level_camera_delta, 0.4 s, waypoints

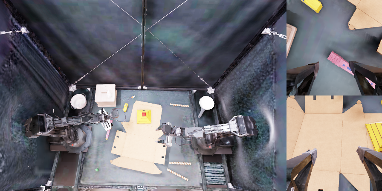R 112 1115 230, -85 53 4, 9 6 99, 68. L -229 1178 352, 20 95 22, 41 12 -90, 57. Camera 1250, 2 90 43, 100 -2 0

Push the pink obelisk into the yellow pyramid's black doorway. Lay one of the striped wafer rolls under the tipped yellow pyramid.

R513511442504478483500 L500502492503475495499
